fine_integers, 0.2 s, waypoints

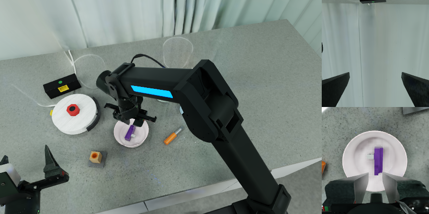R 365 20 66, 0 1 -100, 57 82 0, 24. L 246 260 261, 100 3 -7, -3 100 1, 83. Camera 28 15 713, 50 -15 -85, -26 -96 1
36503,1990,6579,-9371,-29915,-89,2449,24594,26041,26059,-206,16367,306,8320

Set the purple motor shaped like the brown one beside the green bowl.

36558,1910,6566,-9366,-29925,28,2429,24594,26042,26057,-206,16368,307,8170
